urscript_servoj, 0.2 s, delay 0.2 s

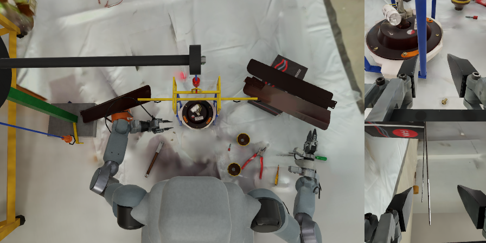R joints -91 54 35 56 -51 15 52, 333 -620 222, 98 -21 0, 1 3 100, 56. L joints 52 -55 -3 -54 -16 -27 70, 387 155 134, 13 -90 -42, -99 -14 1, 34. Camera 127 -7 1591, 19 7 -98, 1 -100 -6
servoj([-1.5958, 0.9412, 0.6034, 0.9811, -0.8937, 0.2535, 0.9105]) # right
rq_move(113) # right
servoj([0.9003, -0.9567, -0.0563, -0.9450, -0.2809, -0.4733, 1.2185]) # left
rq_move(170) # left

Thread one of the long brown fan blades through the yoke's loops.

servoj([1.0437, -0.8205, -0.1106, -1.0934, -0.2782, -0.4948, 1.0856]) # left
rq_move(168) # left
